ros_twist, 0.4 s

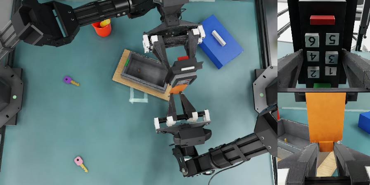R -6 -109 83, 99 16 -4, 16 -99 2, 17. L 37 -104 198, -98 -19 3, -19 98 2, 48. Camera -149 -7 769, 21 1 -98, 0 -100 -1

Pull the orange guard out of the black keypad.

right_twist: {linear: {x: 0.000, y: 0.000, z: -0.025}, angular: {x: 0.00, y: 0.00, z: 0.00}}
right_gripper: {position: 0.000}
left_twist: {linear: {x: 0.000, y: 0.000, z: 0.000}, angular: {x: 0.00, y: 0.00, z: 0.00}}
left_gripper: {position: 0.004}
